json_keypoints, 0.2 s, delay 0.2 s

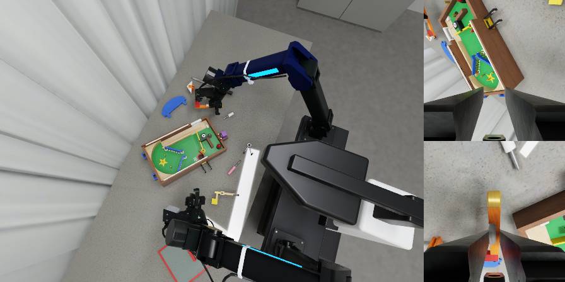R 473 -206 77, 28 20 -94, -41 91 7, 14. L 365 212 235, 43 -44 -79, -22 80 -57, 26. Camera 303 190 962, 11 -26 -96, -92 -39 0
{"right": {"points": [439.6, -230.7, 189.5, 480.1, -221.6, 75.6, 466.2, -191.0, 78.1]}, "left": {"points": [312.7, 264.9, 329.3, 359.8, 230.4, 222.0, 369.8, 194.0, 247.8]}}

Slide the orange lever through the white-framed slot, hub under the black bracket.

{"right": {"points": [397.8, -182.0, 232.2, 422.5, -121.0, 131.4, 406.6, -109.9, 136.2]}, "left": {"points": [361.7, 185.5, 340.2, 350.0, 110.3, 245.0, 357.1, 82.1, 275.9]}}
